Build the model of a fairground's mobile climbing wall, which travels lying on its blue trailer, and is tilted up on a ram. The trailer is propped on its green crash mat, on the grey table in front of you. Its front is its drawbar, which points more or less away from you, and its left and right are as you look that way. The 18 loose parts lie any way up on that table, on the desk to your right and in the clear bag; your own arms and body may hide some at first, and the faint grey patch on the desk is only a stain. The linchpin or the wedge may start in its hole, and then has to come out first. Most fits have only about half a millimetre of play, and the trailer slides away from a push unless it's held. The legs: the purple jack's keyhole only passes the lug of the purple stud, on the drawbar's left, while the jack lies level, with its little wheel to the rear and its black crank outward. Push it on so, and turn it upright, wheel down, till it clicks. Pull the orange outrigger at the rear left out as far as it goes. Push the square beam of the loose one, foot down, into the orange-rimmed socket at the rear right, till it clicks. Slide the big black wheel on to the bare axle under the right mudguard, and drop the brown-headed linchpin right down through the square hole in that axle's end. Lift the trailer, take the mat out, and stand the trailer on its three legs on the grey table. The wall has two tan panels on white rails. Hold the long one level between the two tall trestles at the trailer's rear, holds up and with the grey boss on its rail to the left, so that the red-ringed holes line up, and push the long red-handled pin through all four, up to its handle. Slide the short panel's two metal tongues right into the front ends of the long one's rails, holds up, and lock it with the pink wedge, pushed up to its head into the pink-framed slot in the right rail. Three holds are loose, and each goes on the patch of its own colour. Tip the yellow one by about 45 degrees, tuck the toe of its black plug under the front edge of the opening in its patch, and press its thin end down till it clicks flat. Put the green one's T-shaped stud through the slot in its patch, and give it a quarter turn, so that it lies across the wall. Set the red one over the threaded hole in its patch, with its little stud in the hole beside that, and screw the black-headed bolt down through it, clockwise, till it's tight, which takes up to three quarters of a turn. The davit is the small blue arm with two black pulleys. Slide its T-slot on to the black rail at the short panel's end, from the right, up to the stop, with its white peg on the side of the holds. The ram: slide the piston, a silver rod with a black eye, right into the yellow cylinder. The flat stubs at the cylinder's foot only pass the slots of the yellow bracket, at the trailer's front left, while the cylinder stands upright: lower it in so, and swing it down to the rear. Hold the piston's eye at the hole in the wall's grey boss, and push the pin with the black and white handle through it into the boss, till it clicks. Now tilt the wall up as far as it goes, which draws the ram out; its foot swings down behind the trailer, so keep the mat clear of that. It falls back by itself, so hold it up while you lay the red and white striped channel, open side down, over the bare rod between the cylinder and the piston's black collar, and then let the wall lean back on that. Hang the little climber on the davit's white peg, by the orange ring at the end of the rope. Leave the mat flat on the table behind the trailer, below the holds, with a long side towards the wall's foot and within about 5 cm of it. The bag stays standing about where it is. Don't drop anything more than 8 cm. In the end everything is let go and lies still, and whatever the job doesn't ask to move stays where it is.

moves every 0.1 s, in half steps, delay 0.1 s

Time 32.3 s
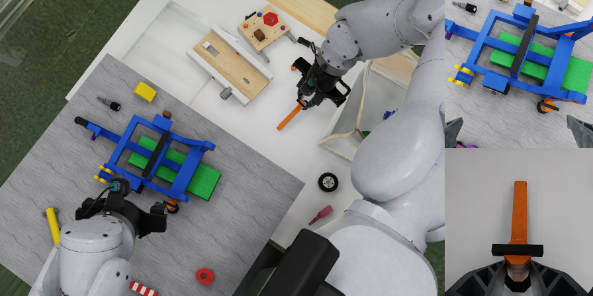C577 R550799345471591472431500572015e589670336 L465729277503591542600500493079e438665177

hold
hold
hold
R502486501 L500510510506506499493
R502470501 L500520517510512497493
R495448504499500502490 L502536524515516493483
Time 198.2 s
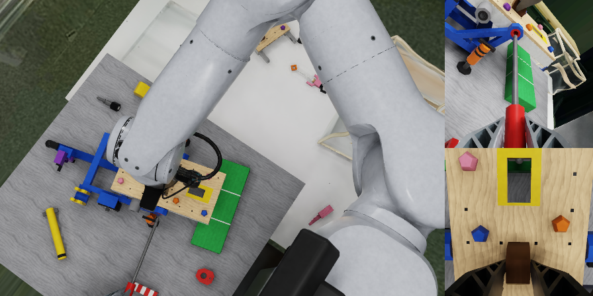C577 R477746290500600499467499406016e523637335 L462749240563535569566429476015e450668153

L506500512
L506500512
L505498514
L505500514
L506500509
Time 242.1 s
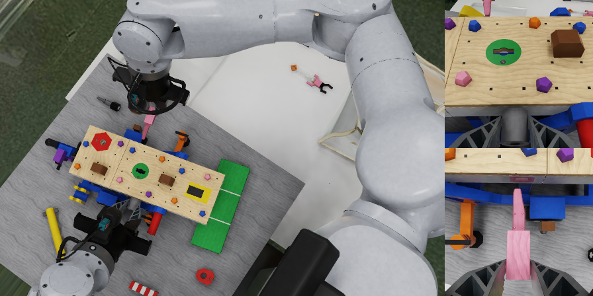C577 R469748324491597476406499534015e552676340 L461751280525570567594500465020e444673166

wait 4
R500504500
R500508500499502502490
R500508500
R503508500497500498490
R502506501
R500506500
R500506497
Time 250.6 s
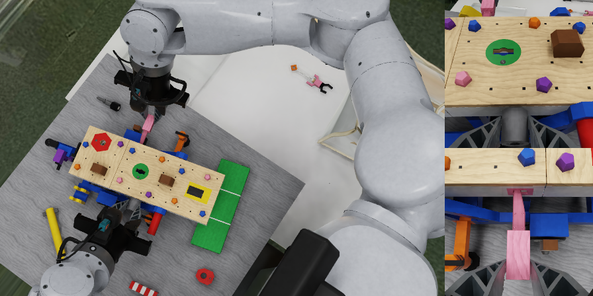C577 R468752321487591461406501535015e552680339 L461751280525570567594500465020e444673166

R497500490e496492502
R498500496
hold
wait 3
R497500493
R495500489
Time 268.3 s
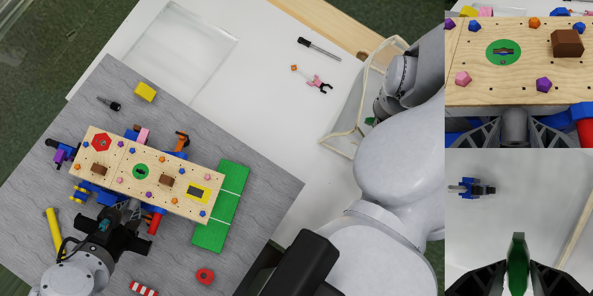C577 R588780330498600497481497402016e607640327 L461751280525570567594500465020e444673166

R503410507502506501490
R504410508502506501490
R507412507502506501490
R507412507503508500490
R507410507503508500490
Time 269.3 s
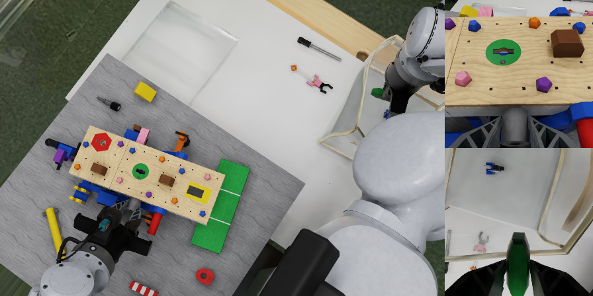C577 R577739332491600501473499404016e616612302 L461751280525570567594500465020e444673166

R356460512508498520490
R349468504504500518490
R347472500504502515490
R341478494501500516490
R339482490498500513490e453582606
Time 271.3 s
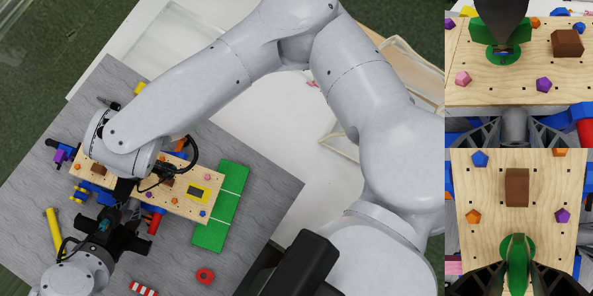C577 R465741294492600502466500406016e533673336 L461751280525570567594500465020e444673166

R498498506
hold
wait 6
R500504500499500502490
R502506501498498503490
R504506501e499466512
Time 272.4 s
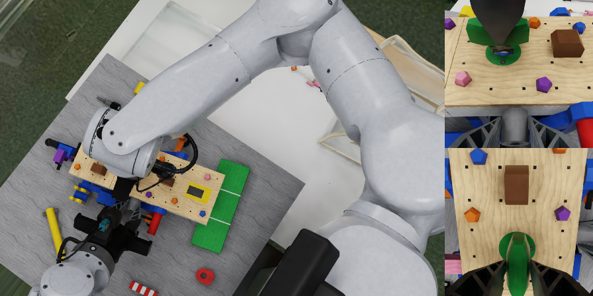C577 R464741295491600502466499406016e532670337 L461751280525570567594500465020e444673166

R503504500e494464508
R497496508
hold
hold
R500502500
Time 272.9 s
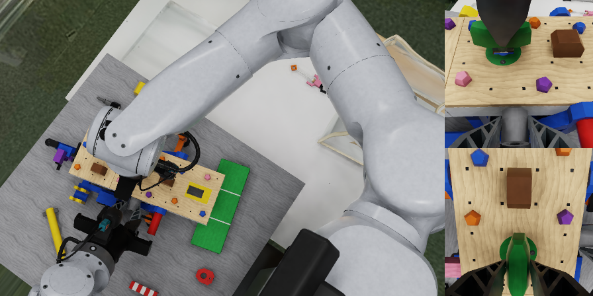C577 R465742295491600502467499406016e532666338 L461751280525570567594500465020e444673166

R500504500
R500506500
R500508500e492478501
R501508498e490472503
R498502499
R498504499
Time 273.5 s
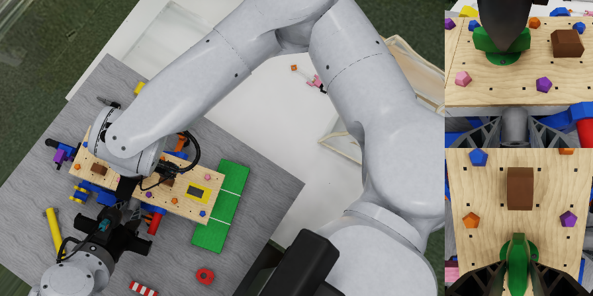C577 R465744295491600502466498406016e531663338 L461751280525570567594500465020e444673166

R500506497
R498506499
R498504499e494488501
Re494486501
hold
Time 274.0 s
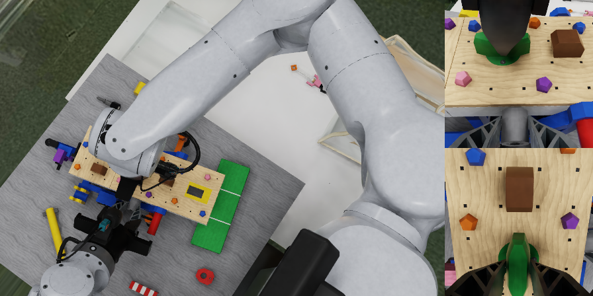C577 R465745295491600502466498406016e531663338 L461751280525570567594500465020e444673166

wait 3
R501502498
R500504500
R500506500
R500506500
R501504498
Re496492499
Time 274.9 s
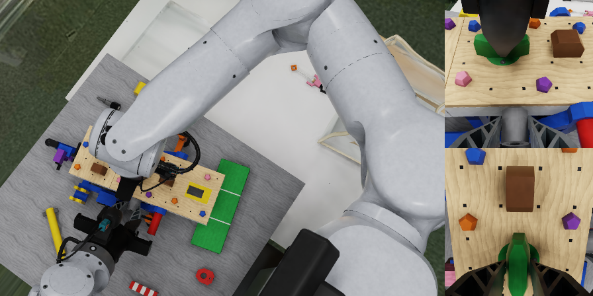C577 R465745295491600502467499406016e530662338 L461751280525570567594500465020e444673166

Re496492499
hold
hold
hold
R501502498498484499490
R501502498500466500490
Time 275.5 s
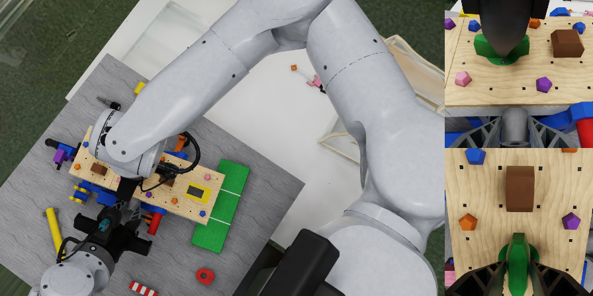C577 R465745295491600502469499405016e530661338 L461751280525570567594500465020e444673166

R503502500500462500490
R504500498500462500490
R503500500500462500490
R503502500498460499490
R504502498498462499490
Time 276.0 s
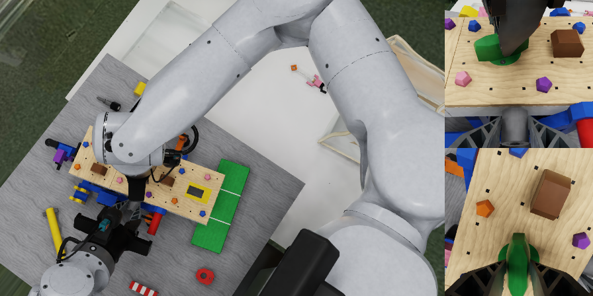C577 R465745295490600499508499400016e531659339 L461751280525570567594500465020e444673166

R503502500498464499490e496478502
R504502498498462499490e492466501
R503500500501460498490
R503500500501460498490
R503500500501460498490
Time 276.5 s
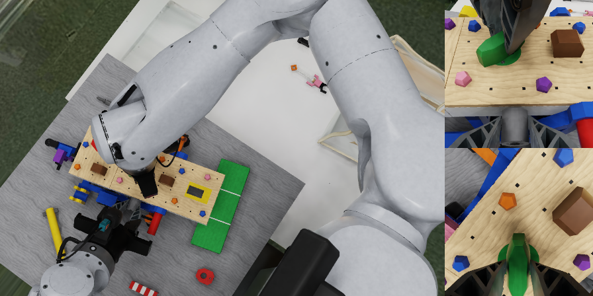C577 R465745295491599495539499408016e529653339 L461751280525570567594500465020e444673166

R503500500501462498490
R503500500501462498490
R504502498500462500490e474440481
R503500500500462500490e467428474
R503500500501458498490
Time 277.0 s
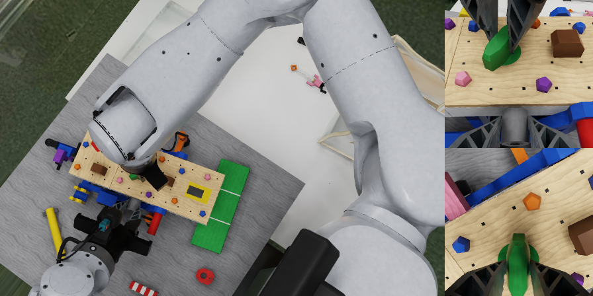C577 R465745295493599492572499430016e525641336 L461751280525570567594500465020e444673166

R503500500502458497490
R503500500501460498490
R504502498501460498490
R504500498501462498490e479472478
R504500498501462498490
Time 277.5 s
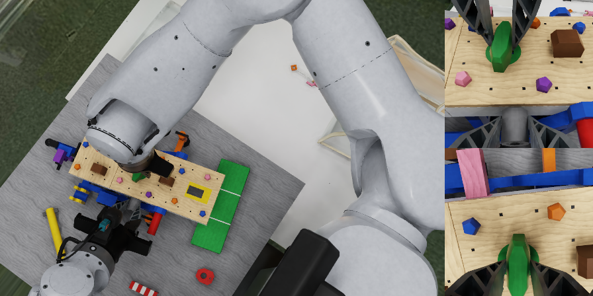C577 R465745295497600491592499461016e519632331 L461751280525570567594500465020e444673166

R504502498501476498490
R504502498501494498490
R504502498
R504502498
R504502498
R504502498
R504502498
R504502498
R504502498
R504502498
R503500500
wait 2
R503502500498500499514
R503502500498500499512
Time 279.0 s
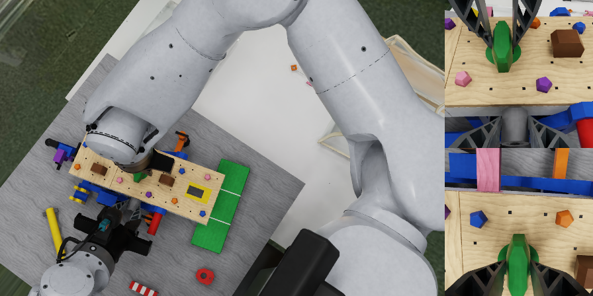C577 R465745295498600492596499471016e517630329 L461751280525570567594500465020e444673166

R503500500498500499509
R494496501
R493496503
R493496503
R493496503
R493496503
R493496503
R493498503
R495498504
R496498502
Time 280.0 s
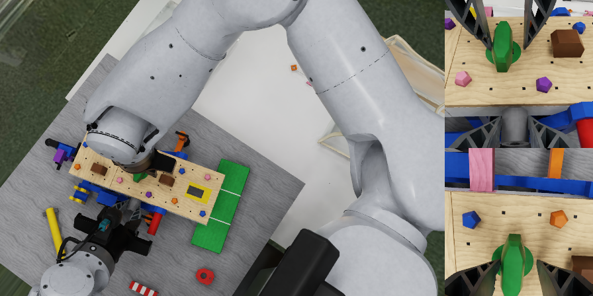C577 R466746295499600491596498471026e518629329 L461751280525570567594500465020e444673166

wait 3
R498484503
R499468504
R498458513500510503500
R498456523500520503500
R496476546498544506509
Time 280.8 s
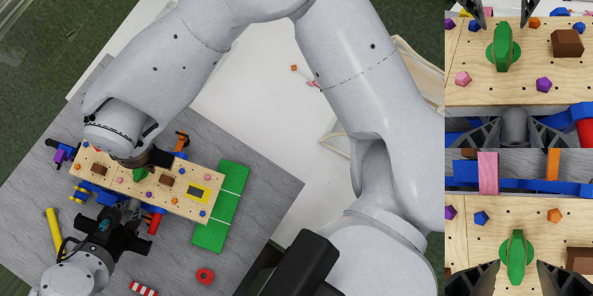C577 R465740297498600491594499466026e521627331 L461751280525570567594500465020e444673166

R493496564499564509509
R500510572497572508512
R501512567495572506507
R501518567495570506510
R501522567495568506507e533528519
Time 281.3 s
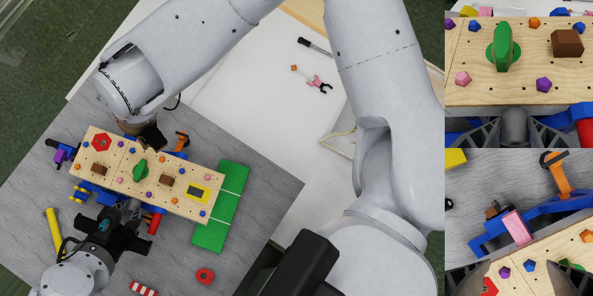C577 R463739314485599495555504416044e534634339 L461751280525570567594500465020e444673166

R503534571495572506500e525526513
R499540580498574506500
R500552574496574505500
R501558570498572506500
R501556563498564506500
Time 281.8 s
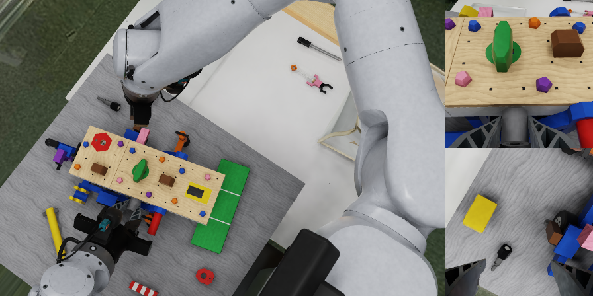C577 R461749333477597505490503401048e539642343 L461751280525570567594500465020e444673166

R503550557496558505500
R503538544498544503500
R504530532499532502500
R502518514500516500500
R502508501
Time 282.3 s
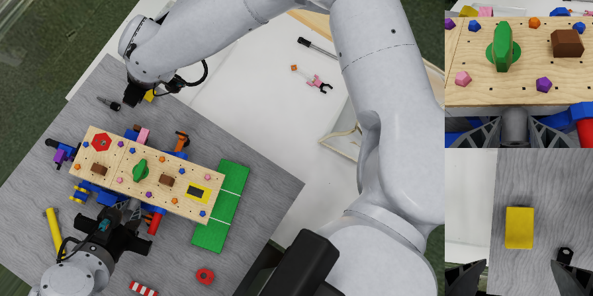C577 R461756343476596512456500410048e539649343 L461751280525570567594500465020e444673166

R500502497
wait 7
R498510499
R497518500
R497532500500502500500
R496540502500504500500
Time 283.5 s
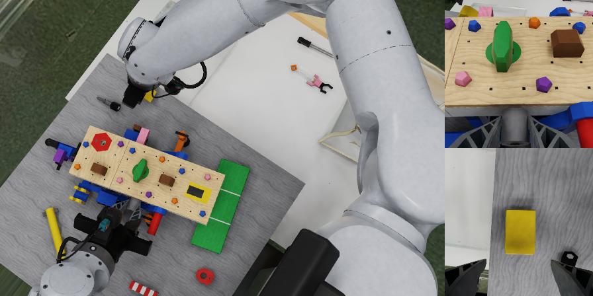C577 R461760344477596512455500411048e537651342 L461751280525570567594500465020e444673166

R497544500
R497542500
R497530500
R499520502
R498512503
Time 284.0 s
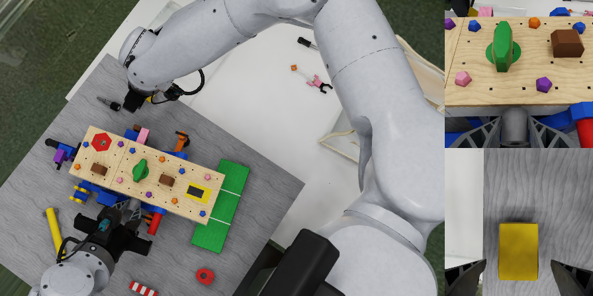C577 R460768344477597512454500411048e533656341 L461751280525570567594500465020e444673166

R499508502
R500504500
hold
R500502500500502500460
R500502500500502500460
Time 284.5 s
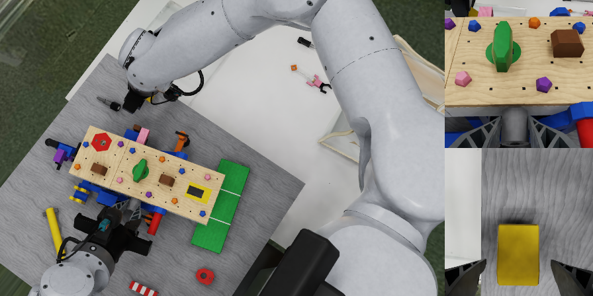C577 R460769344477597512453500412034e533657340 L461751280525570567594500465020e444673166

R499500502500500500467
R499500502502500501474
R500500500502500501474
R501500498500500500474
hold
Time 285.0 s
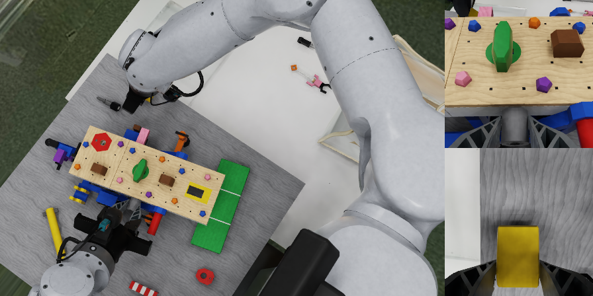C577 R459769344477597513453500412027e533656340 L461751280525570567594500465020e444673166

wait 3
R500484503
R500470503
R500444497
R503430490498500499490
R517412460491502489490
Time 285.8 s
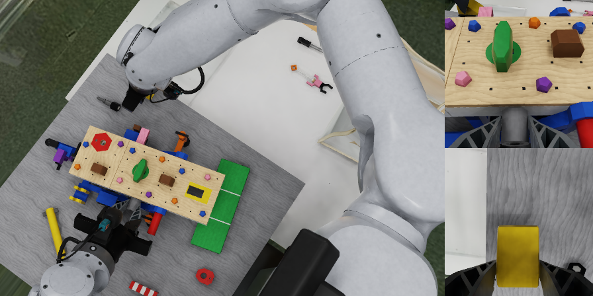C577 R461762343479597512453501412027e535652341 L461751280525570567594500465020e444673166

R531400433488506479490
R532400415485502477490
R536406410484500474490
R542424402485496469490
R545436394485492467490e467470484
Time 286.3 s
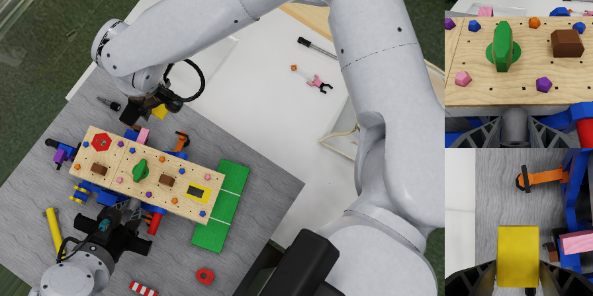C577 R473739320505600497449500414027e534641341 L461751280525570567594500465020e444673166

R549462388484486464490e452486478
R551484382481484462490
R551510392483480463490
R546528405486480468490
R538530427489484475490
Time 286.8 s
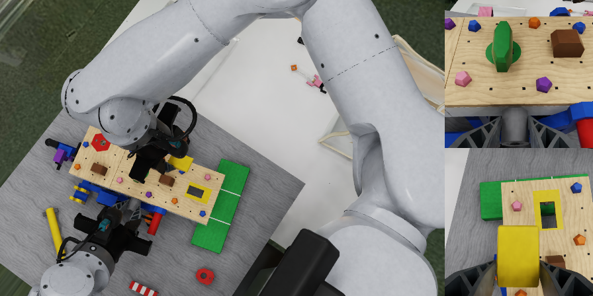C577 R485735295535592485459500409027e523638335 L461751280525570567594500465020e444673166

R530526445492486480490
R514516473497494490490e471502479
R504506491e487494488
hold
hold
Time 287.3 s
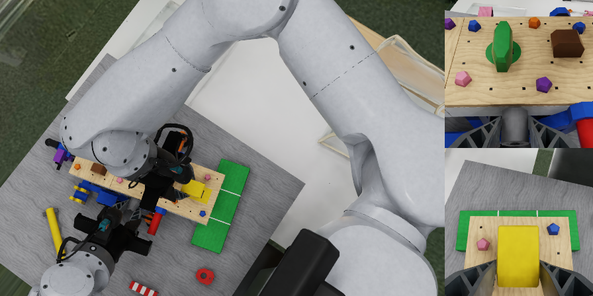C577 R489739286546587483465500406027e515641330 L461751280525570567594500465020e444673166

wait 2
R503502500
R504504501
R504506501498502499490
R503508500
R502506501497504500490
hold
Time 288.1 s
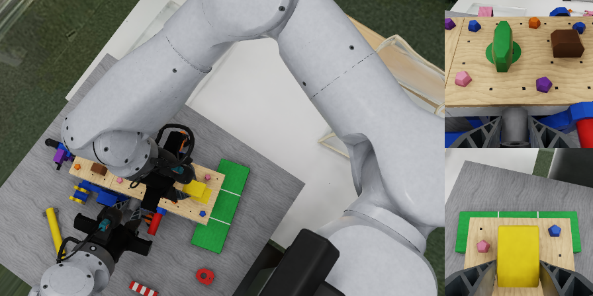C577 R490740286547587482465499406027e515641330 L461751280525570567594500465020e444673166

Re500494500
Re497494498
hold
hold
R501504498
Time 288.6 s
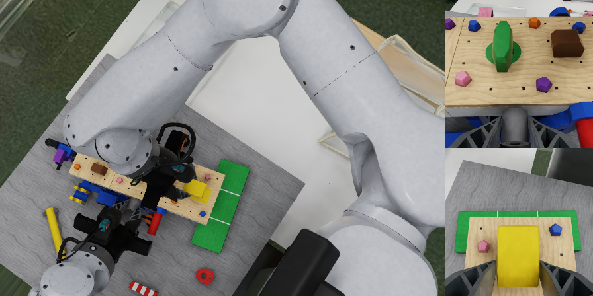C577 R490740286546587481464499407027e515641330 L461751280525570567594500465020e444673166

R501506498
R501508498
R500508500
R500508500
R500508500
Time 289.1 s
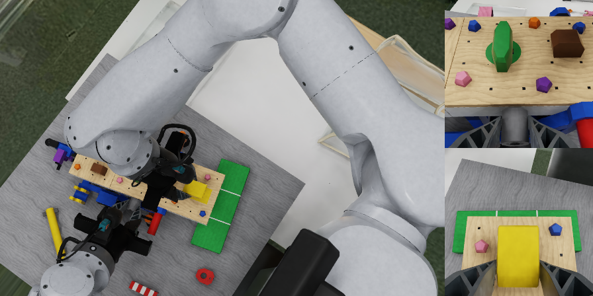C577 R490741286546587481464499407027e515642330 L461751280525570567594500465020e444673166

R500508500
R500508500
R500508500
R497506500
R496506502
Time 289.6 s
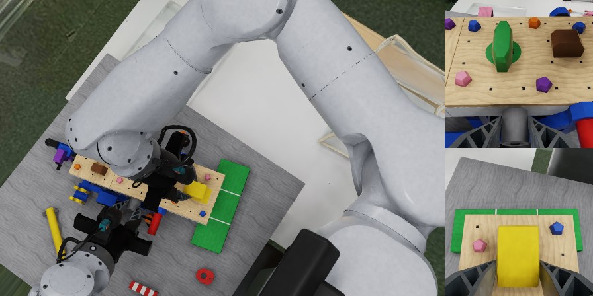C577 R490742286546587481464499407027e515643330 L461751280525570567594500465020e444673166

R496506502
R496504502
R496504502
R494502501
R497502500
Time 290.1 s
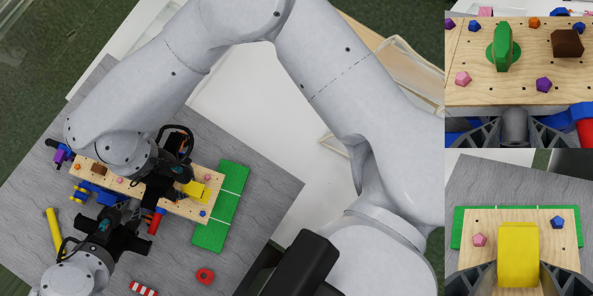C577 R489743286546587481464499407027e514643329 L461751280525570567594500465020e444673166

hold
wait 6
R500502500503498510490
R500504500506498519490
R501502498507502525490
R503502500507502525490
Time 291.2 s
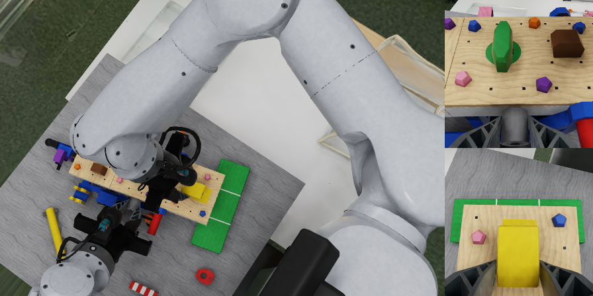C577 R489744286539591485466499406027e517642331 L461751280525570567594500465020e444673166

R503502500508502523490
R503504500508502523490
R503504500508502523490
R503504500507502525490
R503504500507500525490
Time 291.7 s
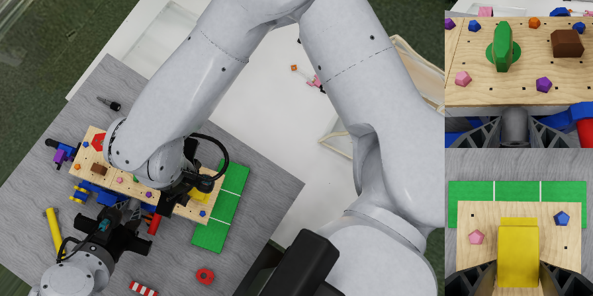C577 R490744286519598492466499406027e524640336 L461751280525570567594500465020e444673166

R503504500508502523490
R503504500508502523490
R503504500506500522490
R504504501506500522490
R504506501507502525490e523514512
